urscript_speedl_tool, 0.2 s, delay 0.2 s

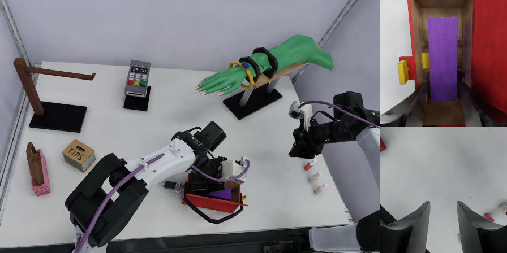R 451 666 446, -47 83 30, 55 1 83, 35. L 199 769 345, 61 79 -9, -14 0 -99, 45. Camera 859, 15 80 58, 98 -18 0

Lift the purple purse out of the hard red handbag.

speedl(in_tool([0.000, 0.000, 0.000, 0.00, 0.00, 0.00]), a=5) # right
rq_move(154) # right
speedl(in_tool([-0.017, -0.002, 0.024, 0.00, 0.00, 0.00]), a=5) # left
rq_move(134) # left
